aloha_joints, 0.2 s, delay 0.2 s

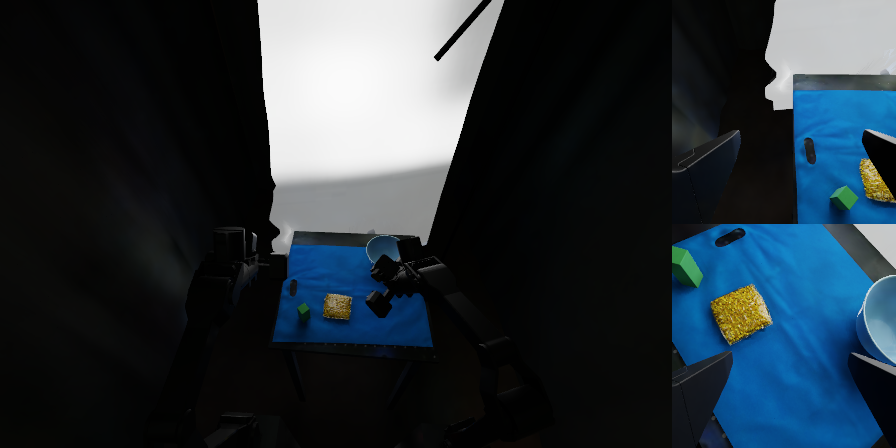R joints 18 92 74 -40 -17 -32, 369 -76 153, 40 43 -81, 81 -59 8, 86. L joints 0 70 75 -43 -1 0, 355 250 285, 79 1 -61, 1 -100 0, 86. Camera -81 31 871, 69 3 -72, 4 -100 0
[-0.008, 1.218, 1.305, -0.753, -0.011, -0.009, 1.00, 0.317, 1.600, 1.296, -0.698, -0.289, -0.564, 1.00]

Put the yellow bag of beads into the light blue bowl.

[-0.008, 1.218, 1.305, -0.753, -0.011, -0.009, 1.00, 0.443, 1.964, 1.562, -0.837, -0.374, -0.875, 1.00]
